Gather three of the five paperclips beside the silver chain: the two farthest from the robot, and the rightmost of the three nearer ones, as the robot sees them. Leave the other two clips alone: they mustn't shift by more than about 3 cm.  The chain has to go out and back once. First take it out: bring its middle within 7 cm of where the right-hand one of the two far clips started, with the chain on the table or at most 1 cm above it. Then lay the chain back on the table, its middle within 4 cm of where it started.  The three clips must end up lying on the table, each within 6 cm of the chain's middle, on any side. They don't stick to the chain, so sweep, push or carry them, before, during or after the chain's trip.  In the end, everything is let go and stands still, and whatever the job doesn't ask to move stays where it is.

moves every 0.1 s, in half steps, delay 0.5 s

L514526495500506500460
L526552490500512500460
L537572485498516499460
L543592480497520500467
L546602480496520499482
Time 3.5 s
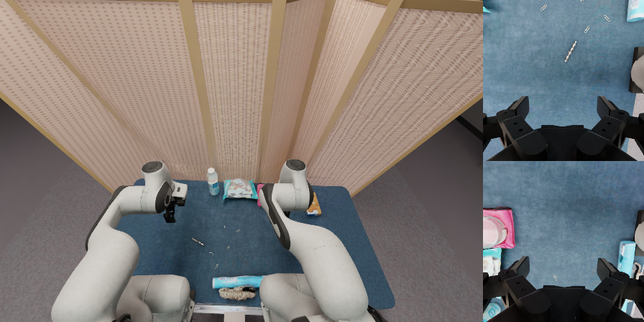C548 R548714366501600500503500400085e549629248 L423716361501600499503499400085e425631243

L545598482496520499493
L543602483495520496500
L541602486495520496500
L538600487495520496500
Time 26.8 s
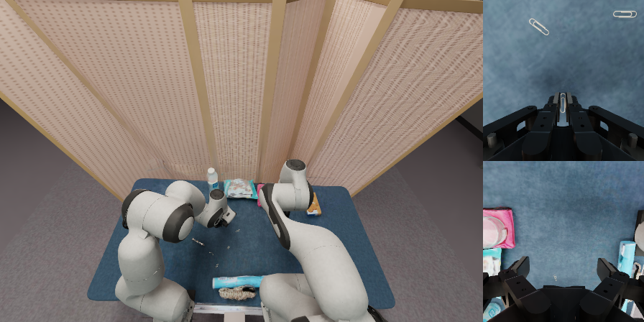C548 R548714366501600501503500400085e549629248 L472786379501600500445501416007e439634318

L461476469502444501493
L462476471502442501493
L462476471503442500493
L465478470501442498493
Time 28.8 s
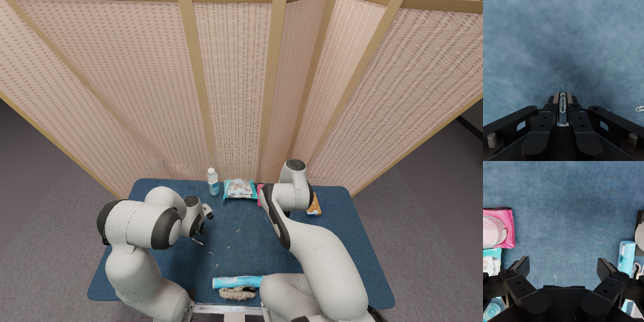C548 R548714366501600501503500400085e549629248 L441786367499600498571499430007e432628309

L503520492
L502518494
L502512497
L502508497
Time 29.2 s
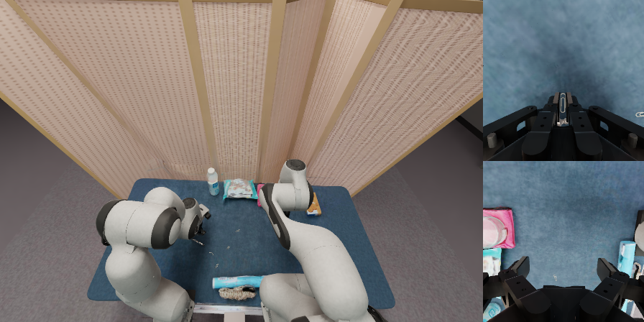C548 R548714366501600501503500400085e549629248 L439787366500600499580500440007e431629309

L503504500
hold
hold
hold
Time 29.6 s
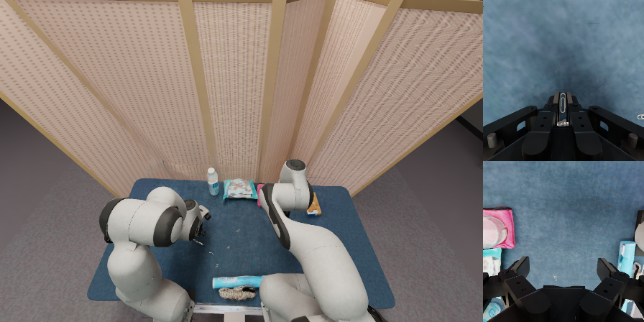C548 R548714366501600501503500400085e549629248 L439788365500600499581500441007e432629311

hold
hold
hold
hold
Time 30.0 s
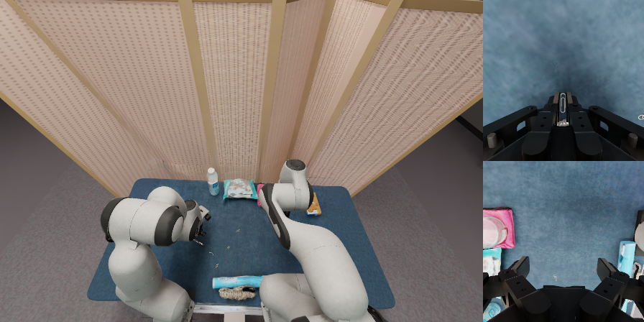C548 R548714366501600501503500400085e549629248 L439789365499600499581500441007e432630312

hold
hold
hold
hold
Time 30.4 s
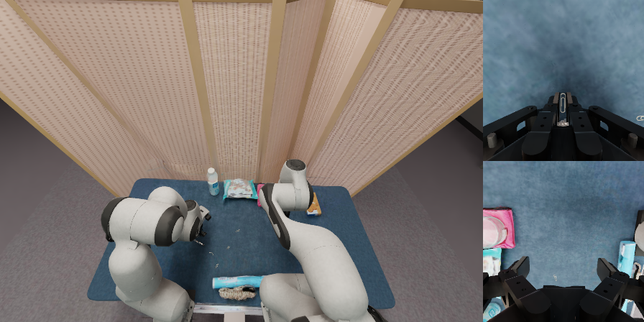C548 R548714366501600501503500400085e549629248 L439789364500600499581500441007e433630312

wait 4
L500498500500500500523
L500498500500500500523
L504478501500508500523
L507456501500516500511
L538450504500520500500
L564444506500522500500
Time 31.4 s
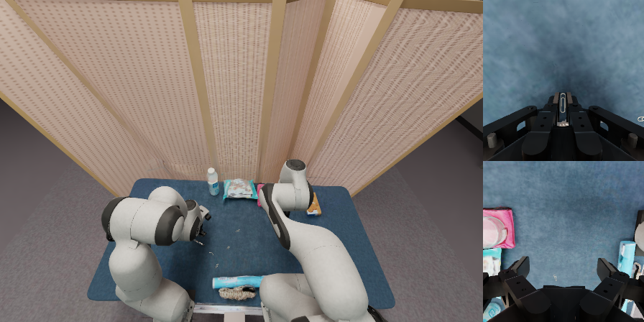C548 R548714366501600501503500400085e549629248 L439789365500600499581500441007e433630312

L586444506501520498500
L599456503501520498500
L604468503500518500500
L602476503500516500500
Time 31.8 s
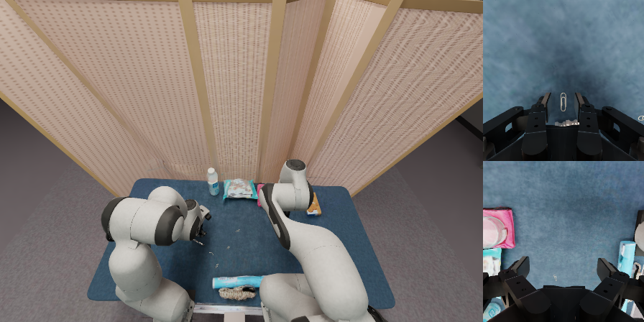C548 R548714366501600501503500400085e549629248 L440789366500600499579500439030e433630311

L600482505500516503500
L598488508500516503500
L595494508499516504500
L595500511499516504500
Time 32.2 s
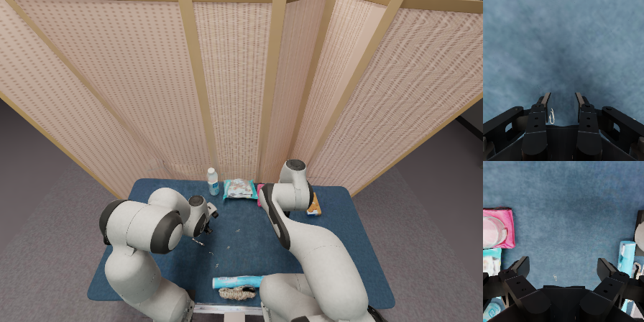C548 R548714366501600501503500400085e549629248 L451784368501600499571499430030e434628308

L594502512499516504500
L596504514499516504500
L596508514499516504500
L593512514499516504500
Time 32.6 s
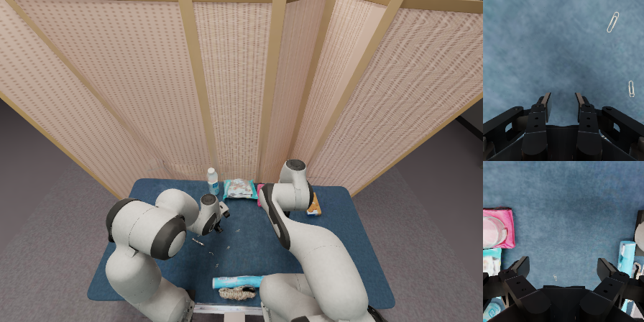C548 R548714366501600501503500400085e549629248 L466781369502600500565499424030e437628307

L585516515499516504500
L564514512501512506500
L545522510501514506500
L532526507501514506500
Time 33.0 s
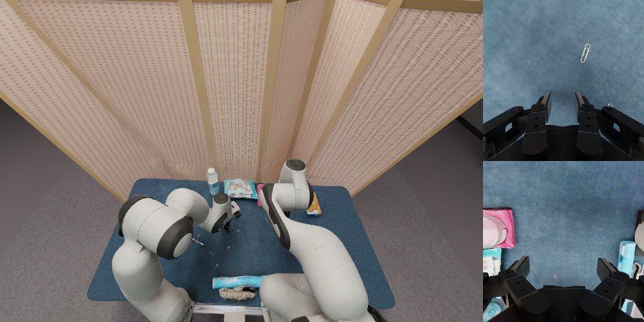C548 R548714366501600501503500400085e549629248 L481781371502600500557499418030e442630309

L524526506501514506500
L515526504501518506500
L508522503502522504500
L502516504503520502500
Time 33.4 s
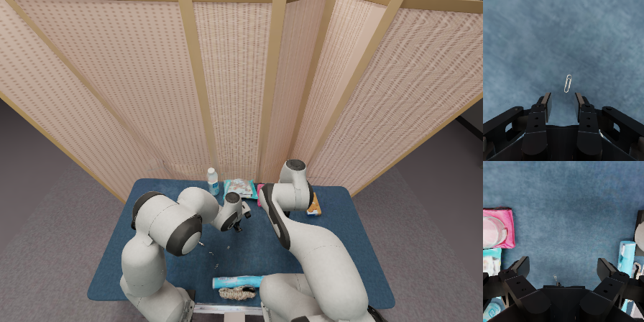C548 R548714366501600501503500400085e549629248 L493783373503600500550498414030e447634313

L500512503503522502500
L498510503503526502500
L498508503503520502500
L496508505503514502500
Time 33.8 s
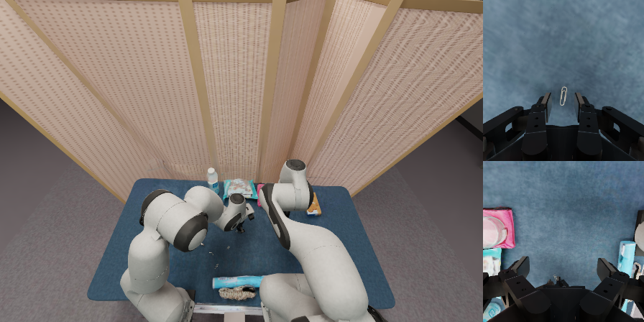C548 R548714366501600501503500400085e549629248 L497788373501600498545498411030e451637317

L495506504504508501500
L494506505504504501500
L495506504
L495504504
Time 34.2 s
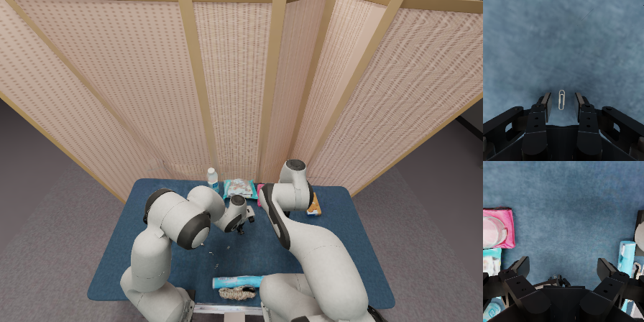C548 R548714366501600501503500400085e549629248 L497790372501600498535498406030e452638319

L495504504
L495504504
L495504504
L495504504
L496504502
L496504502
L496504502
L496504502
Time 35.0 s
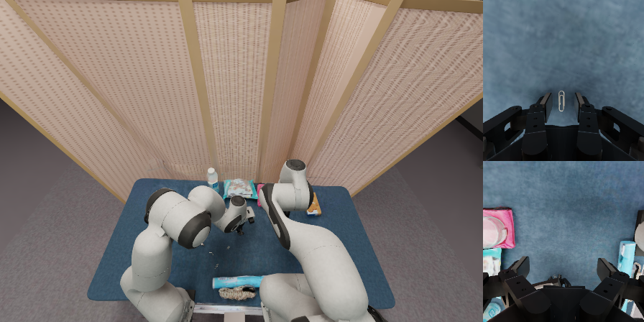C548 R548714366501600501503500400085e549629248 L497791372501600498533498405030e452639320

L496504502
L496504502
L496504502
L496500502502500501470
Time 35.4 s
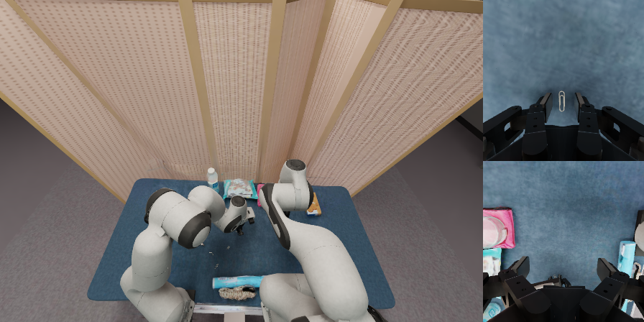C548 R548714366501600501503500400085e549629248 L497791372500600499531499405030e452639320

L496494502502500501470
L495494504502498501472
L490492500502498501487
L491492498502498501493
L491492498502498501493
L485472496502486501493
L479452494500474503493
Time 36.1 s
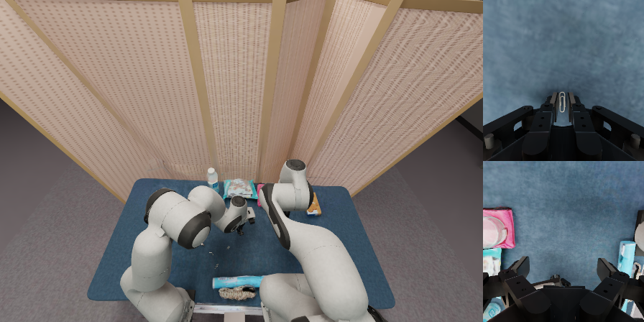C548 R548714366501600501503500400085e549629248 L498791372501600499530499405010e452639319

L453444486500466503493
L426436475498464503493
L419438465498468503493
L405446456496466502493
L400454450496464502493
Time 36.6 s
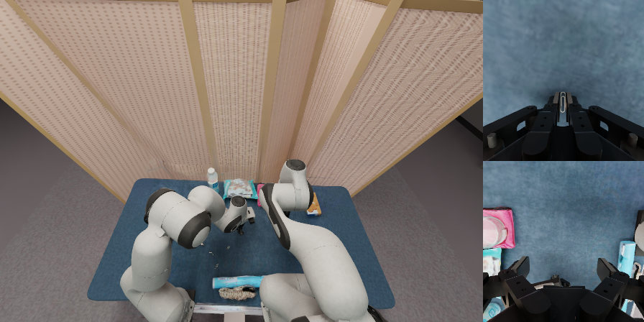C548 R548714366501600501503500400085e549629248 L497791372501600499532499405007e452638319

L407462450496468502493
L406466452497468500493
L406468452497466500493
L415470457500468500493
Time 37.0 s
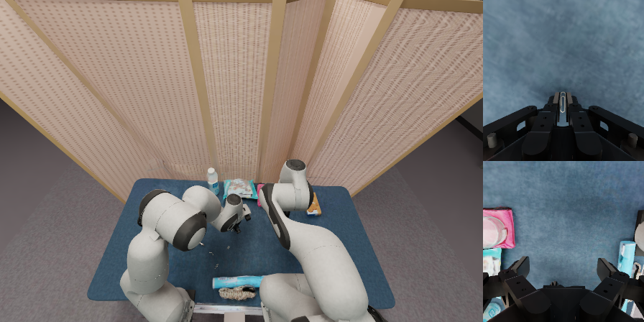C548 R548714366501600501503500400085e549629248 L490787373500600499545499411007e449636316

L410472456500466500493
L410472456500464500493
L418472456498468499493
L425480460498470499493
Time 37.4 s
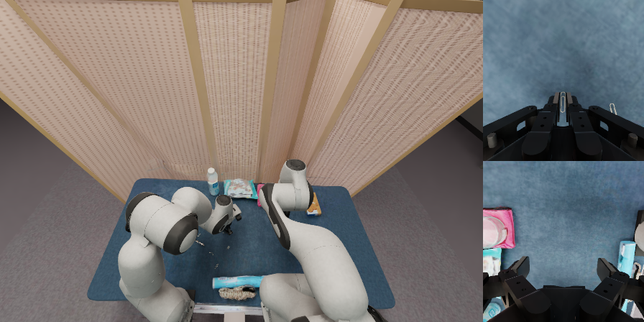C548 R548714366501600501503500400085e549629248 L477786368498600497557498418007e443632312

L435486462498472499493
L446490465500474500493
L456492468501478498493
L466490471501480498493
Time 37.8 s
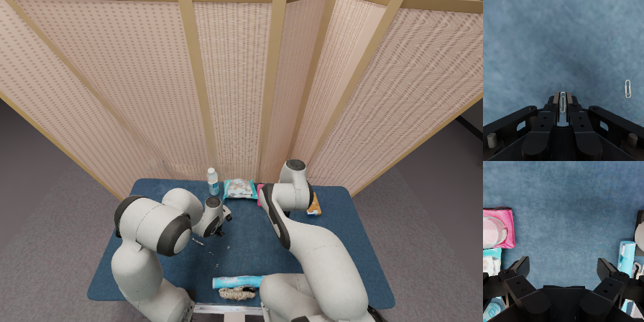C548 R548714366501600501503500400085e549629248 L464786364498600496568499427007e439630309

L474488475501484498493
L483490479501488498493
L491494483500490497493
L494500485500492497493
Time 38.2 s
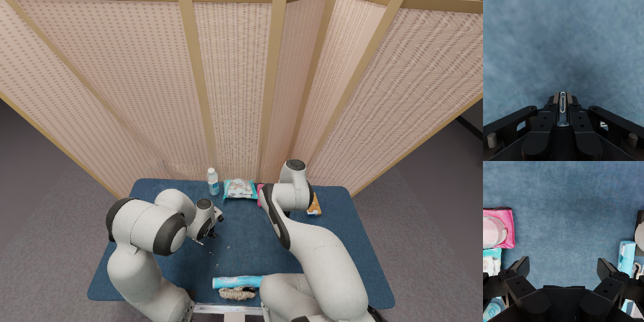C548 R548714366501600501503500400085e549629248 L454787361497600495576499435007e436629308

L495504486500494497493
L495510486
L495508486
L497506488
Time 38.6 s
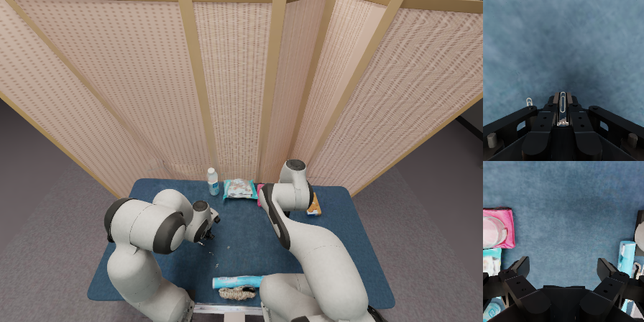C548 R548714366501600501503500400085e549629248 L451788360497600495579499439007e435629309

L497502488
L499498489
L500496490
L499496492
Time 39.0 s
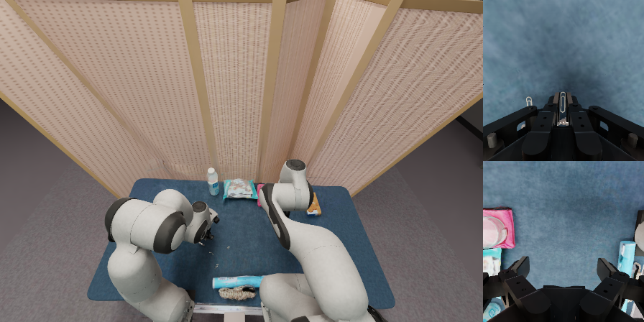C548 R548714366501600501503500400085e549629248 L450789359498600495580499440007e435629309

L499496492
L497496490
L497496490
L497496490
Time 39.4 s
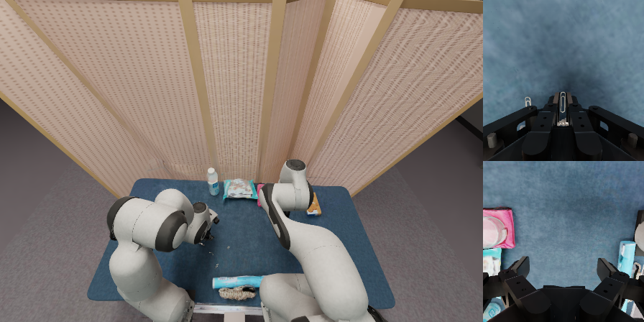C548 R548714366501600501503500400085e549629248 L450790359498600495580499440007e436629310

L499496492
L500496490
L500496490
L500496490
L499496492500498500523
L497496490500498500523
L502474491500498500523
L506452492500498500511
L533444483
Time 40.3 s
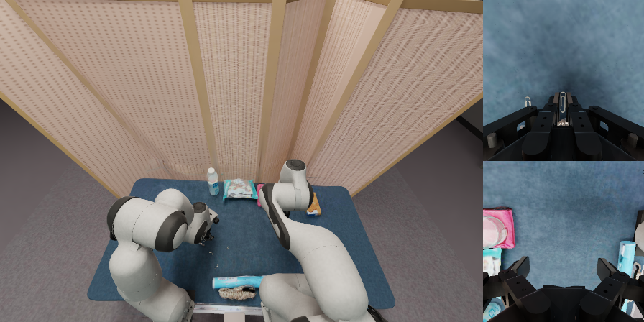C548 R548714366501600501503500400085e549629248 L450790359498600495581498441007e436629310

L561438474503498500500
L579440467
L592454460504500498500
L594466454
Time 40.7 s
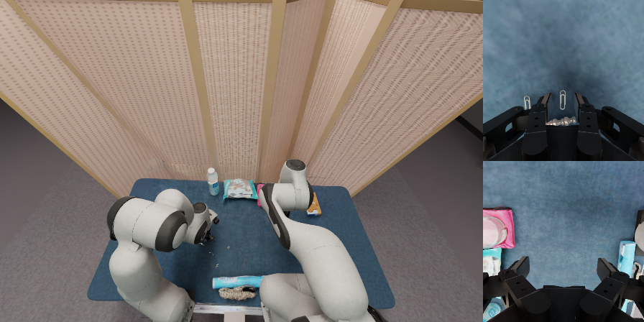C548 R548714366501600501503500400085e549629248 L450790359498600495581498441030e436629309

L588476455503498500500
L588486455503498500500
L588492462
L583496468506498499500
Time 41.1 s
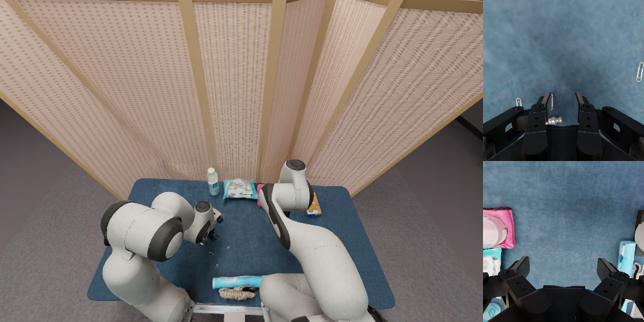C548 R548714366501600501503500400085e549629248 L458784358499600496581498441030e435627304

L563498481
L550510488
L539522495
L532530497
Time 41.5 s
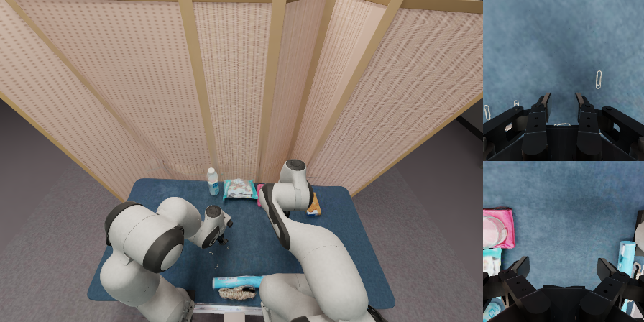C548 R548714366501600501503500400085e549629248 L471783352500600497580499440030e438627301

L527534498
L521534499
L516528499
L512522501
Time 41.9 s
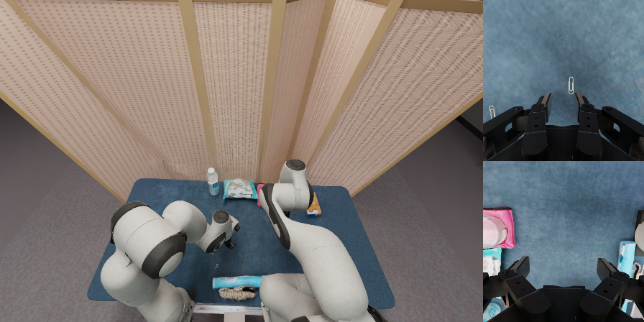C548 R548714366501600501503500400085e549629248 L480783348501600499580499440030e440627300

L510518503
L510516503
L510514503
L509514502
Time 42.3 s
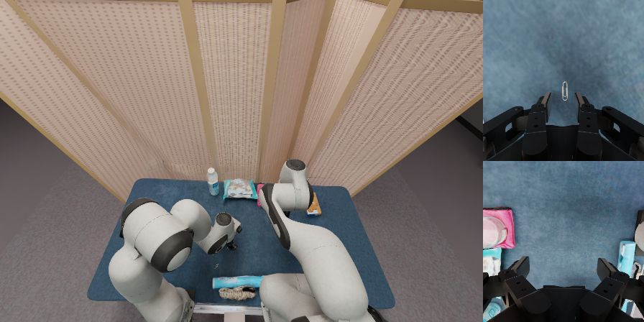C548 R548714366501600501503500400085e549629248 L482787347501600499580499440030e444629304

L509514502
L508510503
L509506505
L509504505
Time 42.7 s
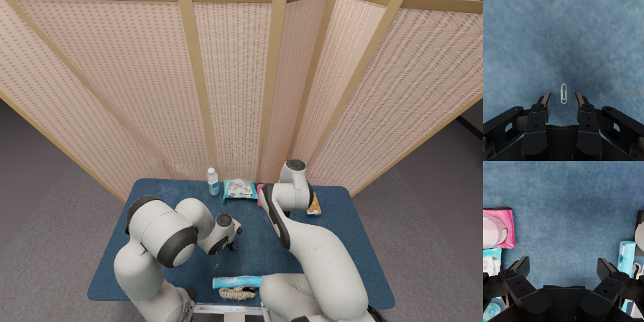C548 R548714366501600501503500400085e549629248 L482789347501600499580499440030e446630306

L509502505
L509502505
L509502505
L509502505
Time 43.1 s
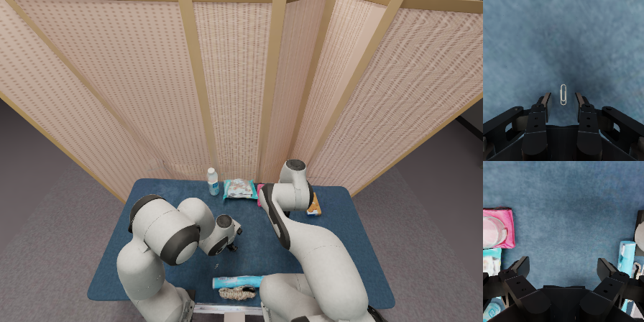C548 R548714366501600501503500400085e549629248 L482791347501600499580499440030e447631308

L508502506
L505502504
hold
hold
hold
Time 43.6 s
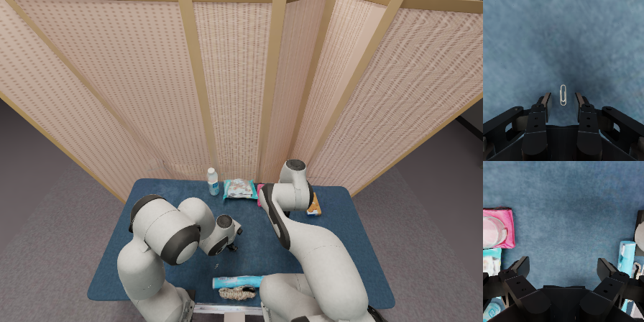C548 R548714366501600500503500400085e549629248 L483791347501600499580499441030e447631308

L499496502500500500470
L499492502500500500470
L500492500500500500472
L503488492500502500487
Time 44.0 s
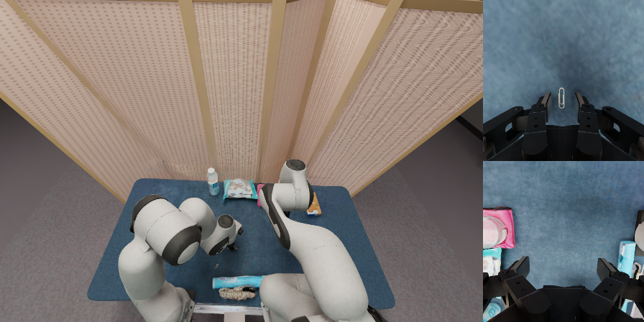C548 R548714366501600500503500400085e549629248 L484791347500600500581500441030e448632308

L502488491500504500493
L501488493500502500493
L492468494497496500493
L486448495497492500493
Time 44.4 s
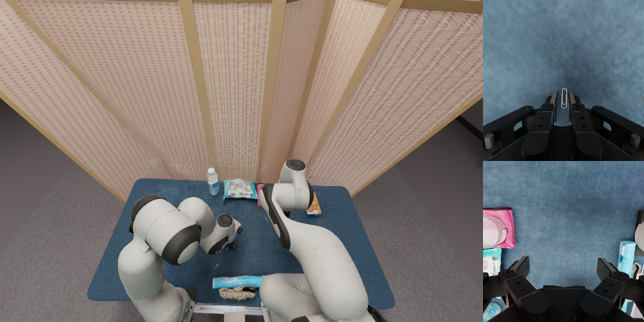C548 R548714366501600500503500400085e549629248 L483791348500600500581500442010e448631308

L456440494494490501493
L430436496492488501493
L404438494490488500493
L415450489491492498493
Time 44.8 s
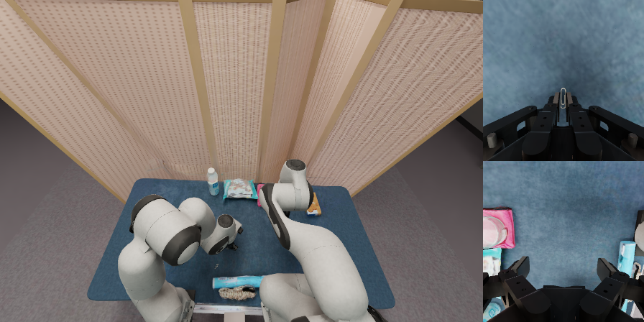C548 R548714366501600500503500400085e549629248 L483791348500600500581500441007e447631307

L408460484491494498493
L405470479491494498493
L396476477488492499493
L416478478491494498493
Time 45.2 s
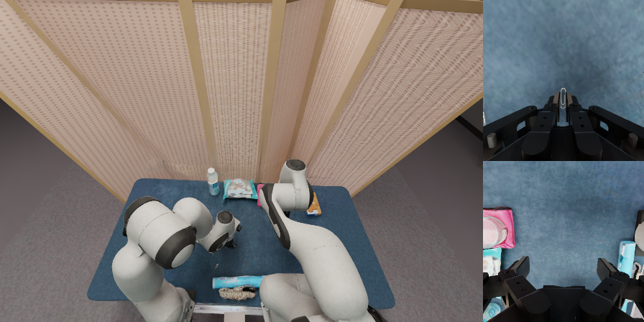C548 R548714366501600500503500400085e549629248 L480787349498600497583500445007e444629305

L415478479490494497493
L413478478490494497493
L403478478488494499493
L422478480491494498493
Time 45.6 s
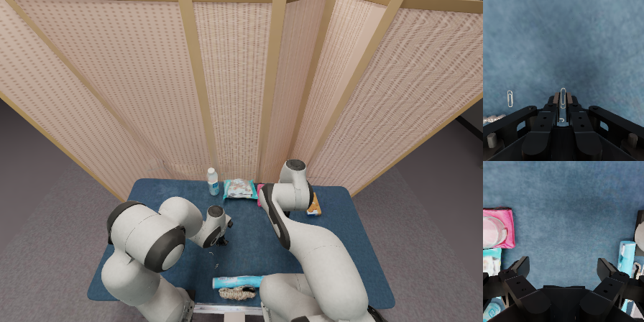C548 R548714366501600500503500400085e549629248 L467784350496600492586499448007e438627301

L425482480492496497493
L433488478492498497493
L437492477494498498493
L442494477494498498493
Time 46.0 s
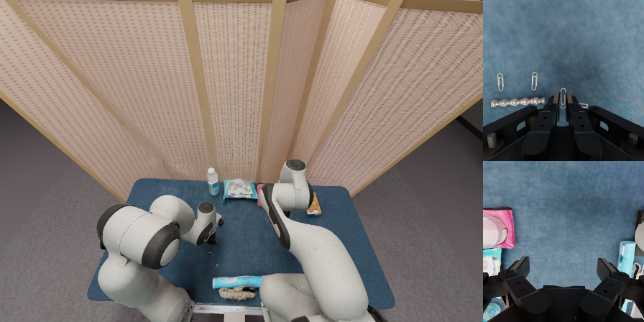C548 R548714366501600500503500400085e549629248 L455784349495599486588497452007e434626301

L450494479494500498493
L459496478494500498493
L470496479
L479500481
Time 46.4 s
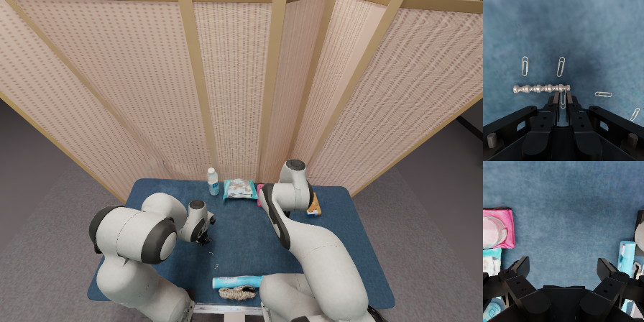C548 R548714366501600500503500400085e549629248 L445784349495598481590496456007e431626301

L486506482
L488512480
L488518483
L488520483
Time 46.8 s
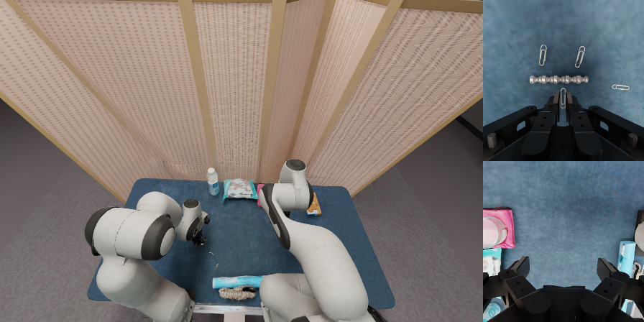C548 R548714366501600500503500400085e549629248 L438785349495598479591496458007e429626302

L490516487
L491510488
L493504489
L495500491
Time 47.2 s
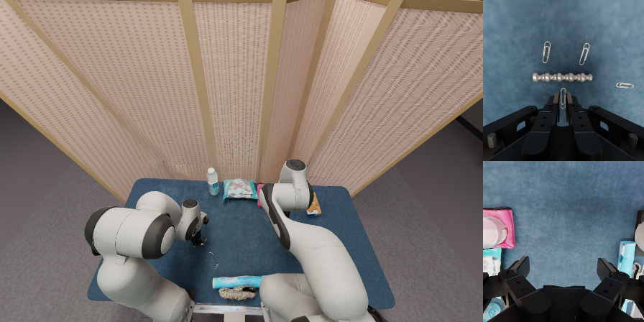C548 R548714366501600500503500400085e549629248 L437785349495598478591495458007e429626303

L496498492
L496498492
L500498490
L503498490
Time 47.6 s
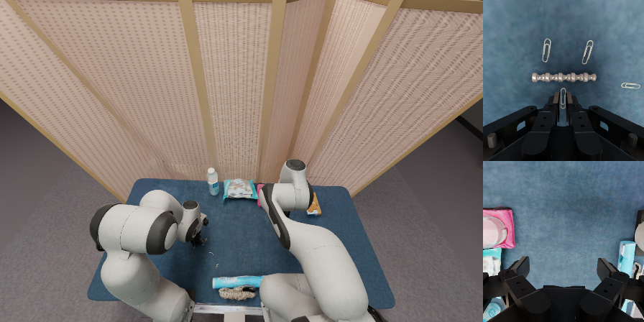C548 R548714366501600500503500400085e549629248 L436788348494597478591496458007e430627305

L506498492
L508498493
L506496495
L505496494
